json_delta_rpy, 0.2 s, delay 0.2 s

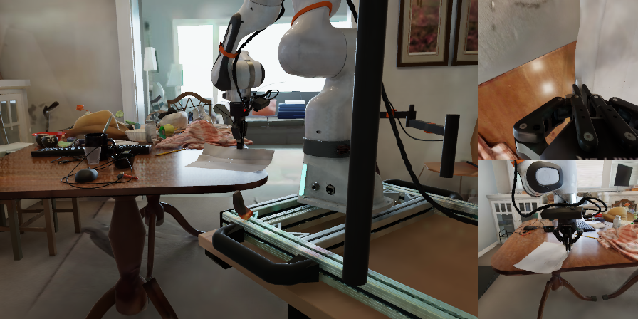R 570 -170 54, 4 -6 -100, -58 81 -7, 9. Camera -608 711 309, 79 -58 -21, -60 -80 0

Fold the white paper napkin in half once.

{"arm": {"position": {"x": 0.3, "y": 0.1, "z": -0.5}, "grip": 0.00}}
